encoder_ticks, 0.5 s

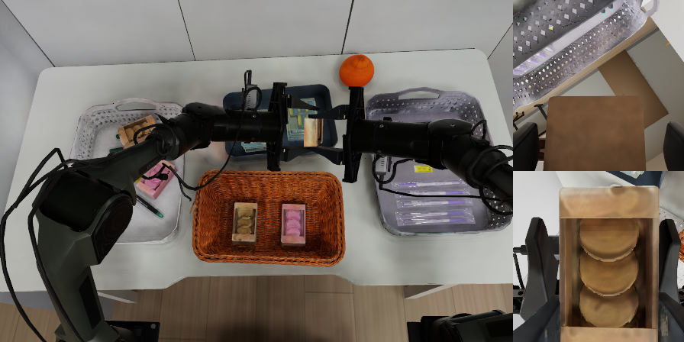R joints 10 93 -49 88 48 20, 349 -83 222, 38 81 -45, -83 8 -55, 50. L joints -26 118 -77 -89 45 -22, 378 -73 187, 15 -90 -41, 82 -12 56, 71. Camera -2 1 864, 40 4 -92, -3 -100 -6
2165,3106,1487,3051,2596,2274,50,1750,3386,1174,1035,2557,1796,71

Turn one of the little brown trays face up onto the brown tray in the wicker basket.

2232,3084,1406,2845,2617,2397,40,1865,3332,1199,1212,2615,1633,70
